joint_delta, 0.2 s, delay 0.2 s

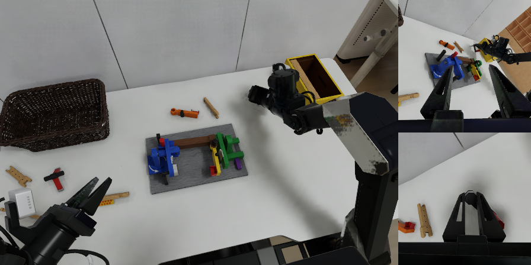R joints 11 124 -60 -28 -3 33, 508 -248 61, 84 8 -53, -17 -90 -41, 15. L joints -17 60 -24 -24 -21 -37, 231 195 226, 78 -61 -15, -40 -66 63, 50. Camera 43 44 671, 49 -11 -86, -22 -98 0

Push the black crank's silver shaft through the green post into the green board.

R499489496503500500488 L500500500500500500501
